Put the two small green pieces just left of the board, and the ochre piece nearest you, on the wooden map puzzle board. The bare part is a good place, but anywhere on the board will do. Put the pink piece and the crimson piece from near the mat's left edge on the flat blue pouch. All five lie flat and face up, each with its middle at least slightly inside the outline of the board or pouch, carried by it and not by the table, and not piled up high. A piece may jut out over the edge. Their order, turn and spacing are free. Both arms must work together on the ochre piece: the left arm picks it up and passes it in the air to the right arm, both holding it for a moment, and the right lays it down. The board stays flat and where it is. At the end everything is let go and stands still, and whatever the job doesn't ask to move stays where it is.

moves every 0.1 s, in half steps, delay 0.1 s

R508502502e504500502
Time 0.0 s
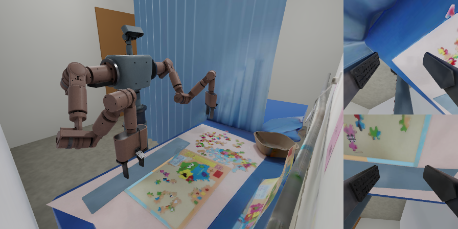C520 R459620399498600503444501417082e413585407 L577620568501600499513499401082e527587574

R529510514503498498500e514500510
R562514528506494494500e529498519
R590518541509492492500e545494528
R615522555509490489500e558490536
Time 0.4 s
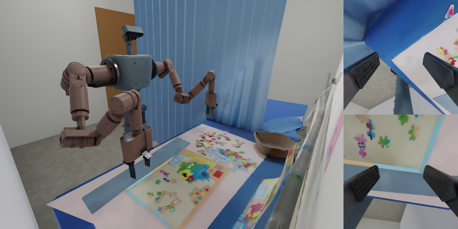C520 R474623404503600507448508415082e419584411 L577620568501600499513499401082e527587574

R633524569508488487500e566484545
R646526580507486488500e575476551
R650526594505484489500e580468557
R650524604501482487500e579464563
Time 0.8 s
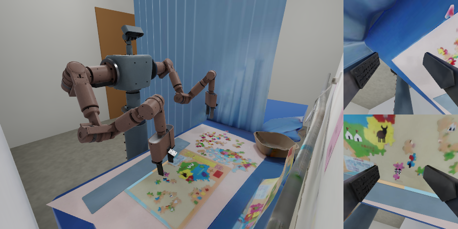C520 R505628419512599511457515411082e434578421 L577620568501600499513499401082e527587574

R646522614497480488500e577458568
R634520617494480487500e572452572
R620518614491480490500e566450573
R606514607488480489500e559448573
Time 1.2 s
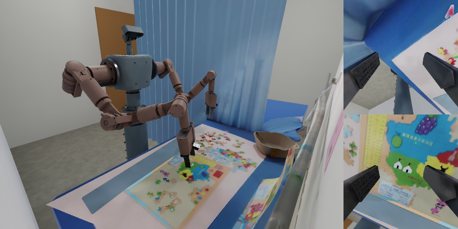C520 R532632441520598508470513405082e447569434 L577620568501600499513499401082e527587574

R591510596485482488500e549450569
R573508583483482490500e538454564
R560508571484484491500e532458558
R545504556486486493500e524466549
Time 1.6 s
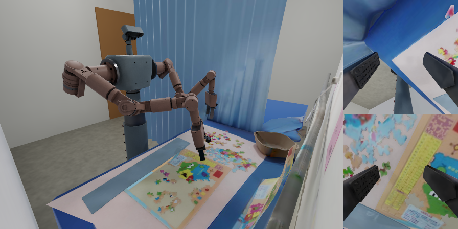C520 R547634454526597500481505402082e455561445 L577620568501600499513499401082e527587574

R530502540488490493500e515476536
R515502526493494497500e506488520
R503502512e502496511
R499504506
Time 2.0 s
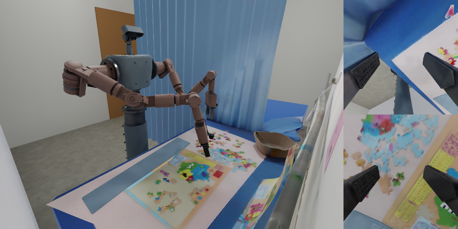C520 R551634459529596496486500401082e458556451 L577620568501600499513499401082e527587574

R497504507
R494504506
R496504505
R496504505
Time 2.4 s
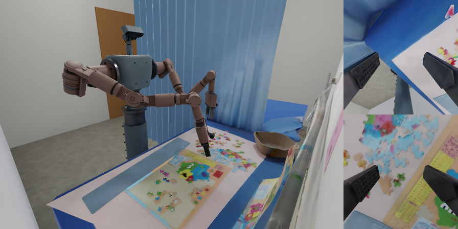C520 R552634459529596496486500401082e458556451 L577620568501600499513499401082e527587574

R498502504
hold
hold
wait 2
R497504499500504500460
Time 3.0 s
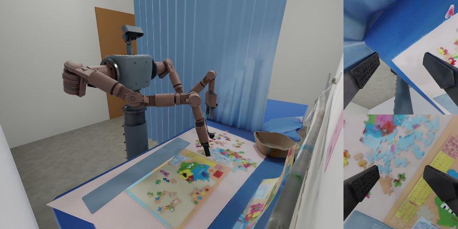C520 R552634459529596496486500401082e458556451 L577620568501600499513499401082e527587574

R496506498500508500460
R496506498500508500466
R496504498500504500479
R496504498500504500491
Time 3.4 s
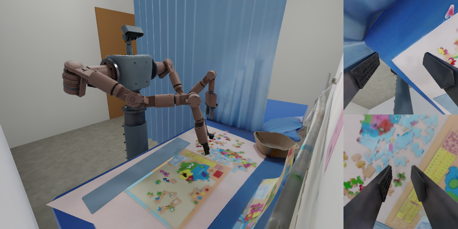C520 R551635459529596495481500402028e458557451 L577620568501600499513499401082e527587574

R498504497500506500500
R499504498500506500500
R497504499
R496504498500504500500
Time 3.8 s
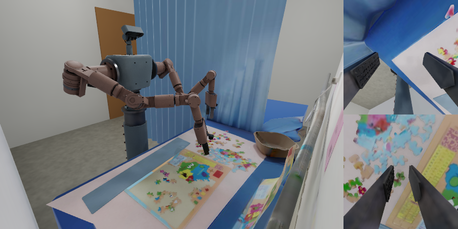C520 R550636459529596494478500403026e457558451 L577620568501600499513499401082e527587574

R499506498
R500506500
R500504500
R500504500e500494493
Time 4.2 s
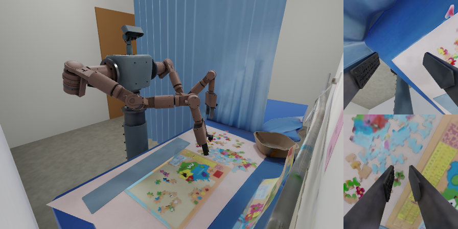C520 R550636458529596493476500403026e457558451 L577620568501600499513499401082e527587574

R500506500e502494492
R497506499
R501502497
hold
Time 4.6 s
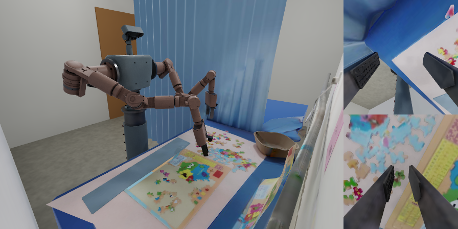C520 R549638458528596493476500403026e457557451 L577620568501600499513499401082e527587574

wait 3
R504502502
R508504504
R505504504
R504504502
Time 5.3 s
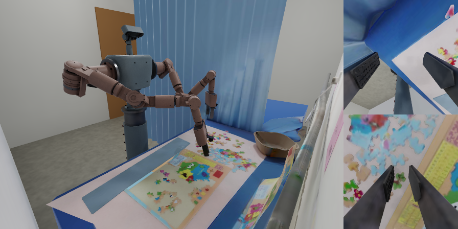C520 R551638459528596493476500403026e458556452 L577620568501600499513499401082e527587574

R501504502
R500504500
R500502500
hold
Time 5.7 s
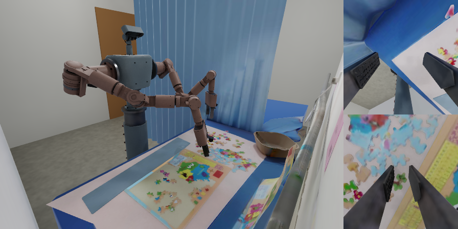C520 R551639459528596493476500403026e458555452 L577620568501600499513499401082e527587574

R500500500500500500486
R500500500500500500486
R500500500500500500493
hold
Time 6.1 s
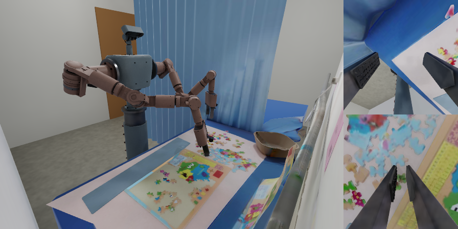C520 R551639458528596492476500403015e458555452 L577620568501600499513499401082e527587574

R500492500
R500484500
R500476500500500500506
R500472500
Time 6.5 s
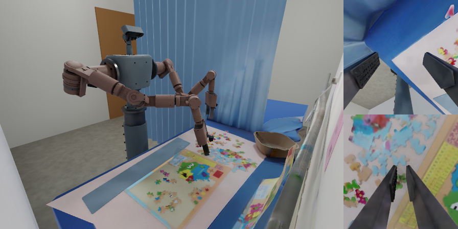C520 R551636459528596493476500403015e458555452 L577620568501600499513499401082e527587574

R502468499
R502474499
R502486499
R500496500
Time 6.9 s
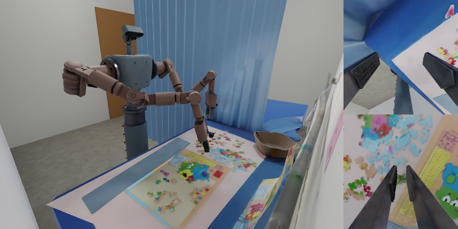C520 R551632459528596493476500403015e458554451 L577620568501600499513499401082e527587574

hold
hold
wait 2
R499500481500504500500e497506488
R491504429502512499500e486518454
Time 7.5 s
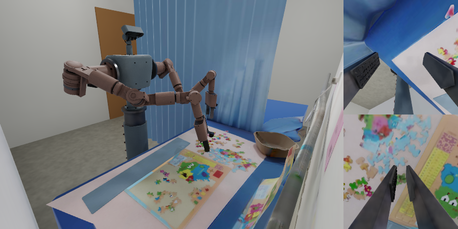C520 R551631456529595493474501403015e456556445 L577620568501600499513499401082e527587574

R475510370503520498500e467532409
R450516314502528499500e446542373
R422514292502530499500e424542358
R397514287499528498500e404538355
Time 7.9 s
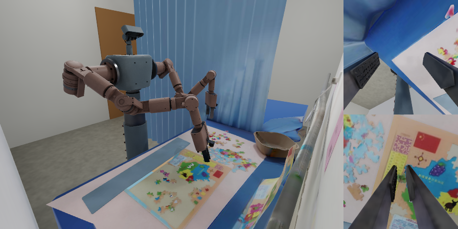C520 R542632425529595490459503409015e448560429 L577620568501600499513499401082e527587574

R381512303497526502500e395528366
R375510333496520505500e398518388
R393506374496516505500e411510415
R428504425498510504500e442504450
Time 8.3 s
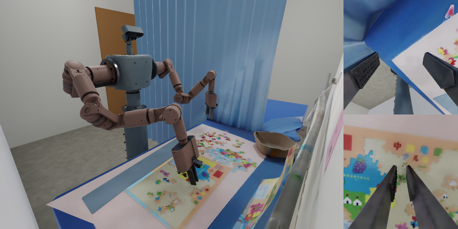C520 R518634389525595483444500417016e430565406 L577620568501600499513499401082e527587574

R469502468e474502479
R493500493
hold
hold
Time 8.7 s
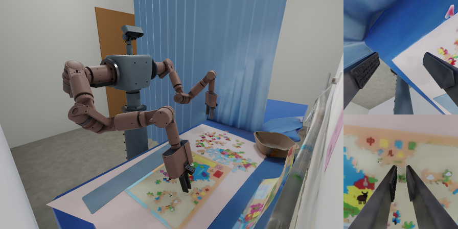C520 R515635387524596483444500417016e426566402 L577620568501600499513499401082e527587574

hold
R500506500
R500514500
R500512500
R500506500
R500502500500500500514
R500502500500500500514
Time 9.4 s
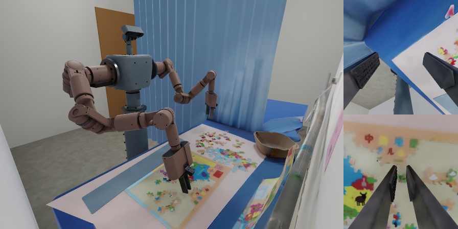C520 R515636388524596484444500417023e425566402 L577620568501600499513499401082e527587574

R500500500500500500506
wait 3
R500494500
R500486500
R500478500500500500521
